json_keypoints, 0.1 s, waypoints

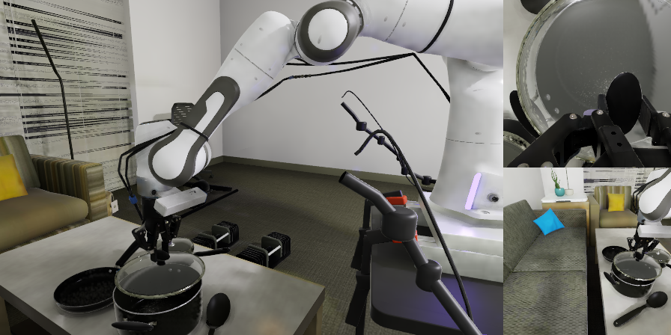R 699 155 191, 1 1 -100, 28 96 1, 35. Camera 212 778 596, 34 -91 -22, -94 -35 0
{"arm": {"points": [698.6, 154.0, 310.7, 691.8, 129.0, 190.4, 707.0, 181.6, 191.1]}}

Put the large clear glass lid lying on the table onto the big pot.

{"arm": {"points": [705.1, 162.8, 317.5, 701.8, 152.9, 197.5, 707.8, 172.0, 197.5]}}
